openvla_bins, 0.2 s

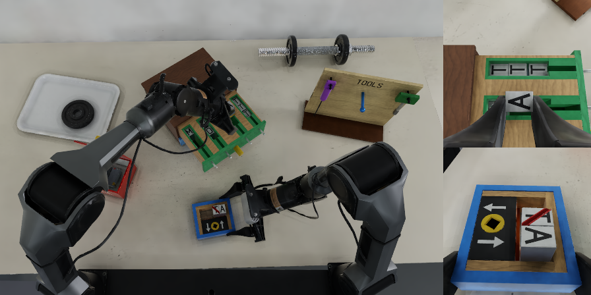R 18 173 843, -81 37 46, -20 -91 38, 88. L 11 -98 813, 47 -2 88, 59 75 -30, 22. Camera 865, 1 -38 -92

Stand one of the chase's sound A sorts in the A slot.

128 128 128 128 128 127 185 126 130 128 132 134 125 29
